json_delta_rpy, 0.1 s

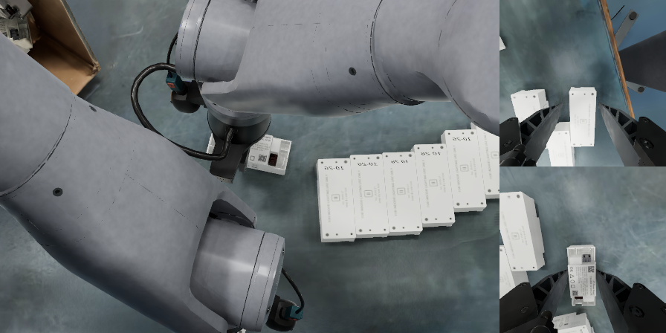R 401 4 21, -1 -1 -100, 96 -27 0, 37. L 209 27 21, 0 1 -100, -97 25 0, 58. Camera 109 -6 857, 30 0 -95, 0 -100 0

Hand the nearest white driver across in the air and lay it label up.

{"right": {"position": {"x": -0.5, "y": -0.2, "z": -0.5}, "rotation": {"roll": 0.1, "pitch": 0.1, "yaw": 0.2}, "grip": 0.69}, "left": {"grip": 0.32}}
